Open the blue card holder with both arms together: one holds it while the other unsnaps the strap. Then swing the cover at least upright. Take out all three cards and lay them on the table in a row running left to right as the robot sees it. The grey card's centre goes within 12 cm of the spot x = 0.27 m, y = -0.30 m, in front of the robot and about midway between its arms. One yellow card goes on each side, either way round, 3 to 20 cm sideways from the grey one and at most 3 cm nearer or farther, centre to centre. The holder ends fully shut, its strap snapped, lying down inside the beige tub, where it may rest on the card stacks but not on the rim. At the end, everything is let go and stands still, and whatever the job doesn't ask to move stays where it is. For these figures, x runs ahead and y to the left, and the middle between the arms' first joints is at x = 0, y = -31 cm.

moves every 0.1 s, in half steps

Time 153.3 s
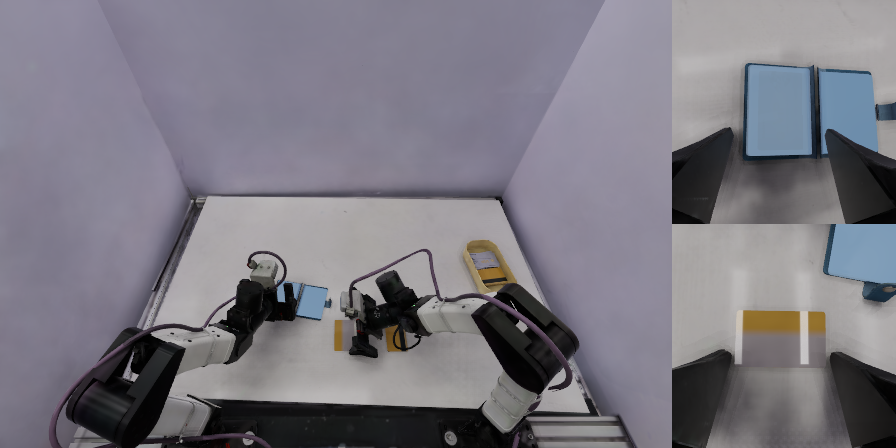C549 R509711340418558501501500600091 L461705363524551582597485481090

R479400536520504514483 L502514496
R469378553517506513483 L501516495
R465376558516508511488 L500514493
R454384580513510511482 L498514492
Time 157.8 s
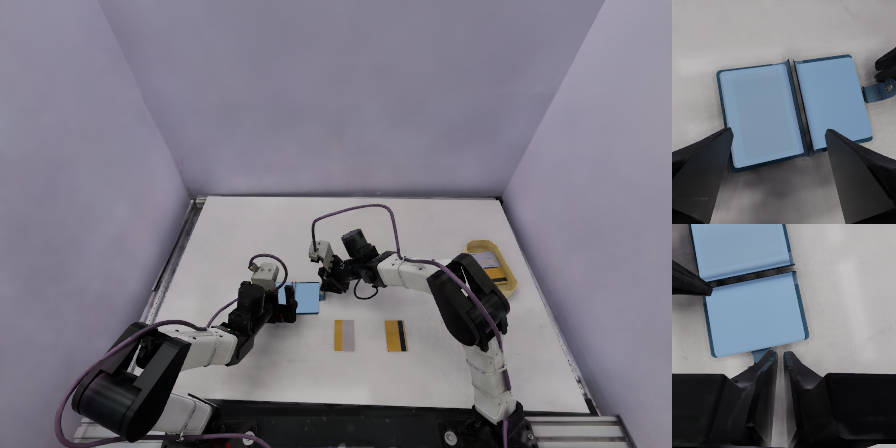C549 R489706373421559514520502598005 L461707363524551583597485481090

hold
hold
hold
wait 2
R501500506501496497500 L498496504500488500500
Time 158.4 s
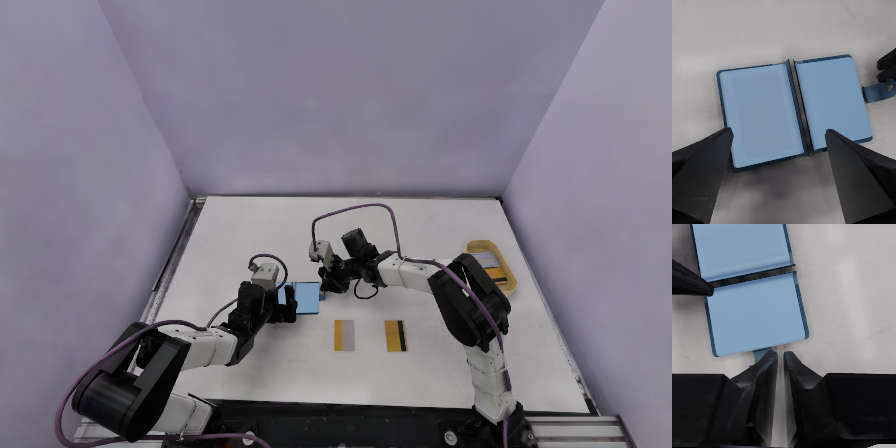C549 R489706373421559514520503598005 L461707363524551583597485481090

R500500512501492497500 L497492506500476500500
R500500516500488500500 L496488509500466500500
R502510515499486498500 L491482517502460499500
R504524519495482496500 L480474517503466498500
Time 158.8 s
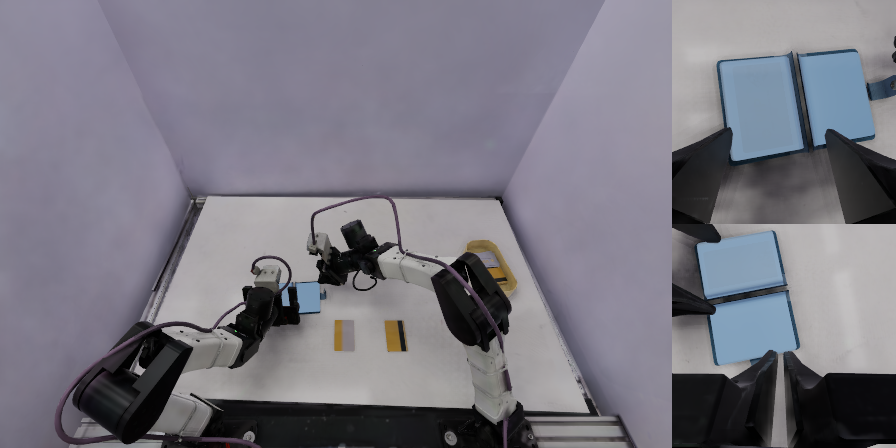C549 R487699376419557513514499599005 L462708361515553583599486492090

R501538521491478493500 L469472514506474499500
R490550511490474492500 L467476508506482499500
R488560495488476491500 L475476505508488498500
R489564481487478489500 L476482503506492499500
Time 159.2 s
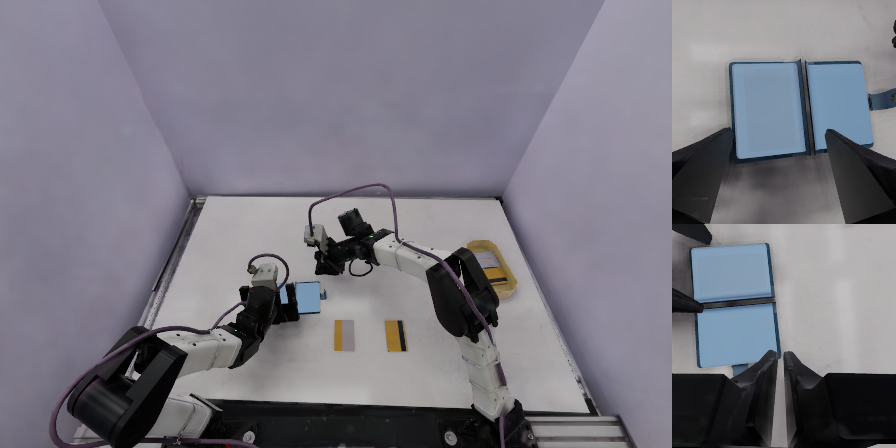C549 R485697381418556507506497600005 L461706361511552584599485497090

R494560478488484491500 L477492500504492500500
R493558481489490493500 L480496502503492501500
R492558482489494493500 L486496504504494500500
R485558483489496493500 L488496507504494500500
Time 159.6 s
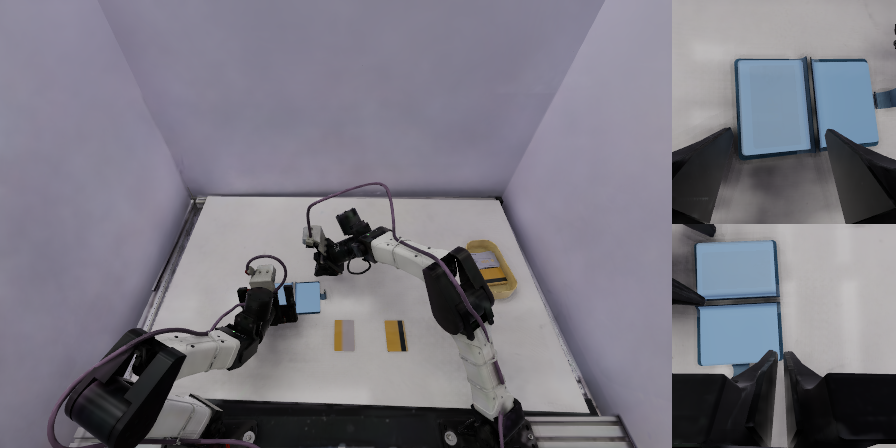C549 R484699381418557502501498600005 L460707360510553584599485498090

R486556485490496494500 L490496506504494500500
R487556482490496494500 L491496508504494500500
R493554483490496494500 L492498510504494500500
R494552485490498494500 L492498510506494499500
